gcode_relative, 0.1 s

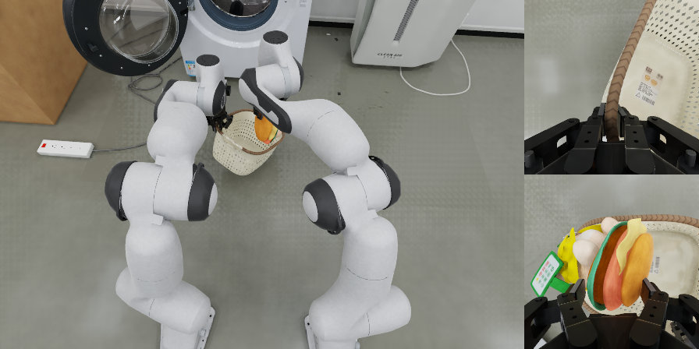R 668 32 319, 8 7 -99, -86 51 -4, 60. L 631 214 240, 1 3 -100, -6 -100 -3, 10. Camera -100 1 1175, 50 2 -87, 7 -100 1

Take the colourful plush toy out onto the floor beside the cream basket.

T1 G91 G1 X8.5 Y-24.8 Z-7.6 A-2.6 B-2.5 C0.0 S20.3
T2 G91 G1 X3.2 Y-0.2 Z0.4 A0.0 B-0.1 C-1.4 S0.4
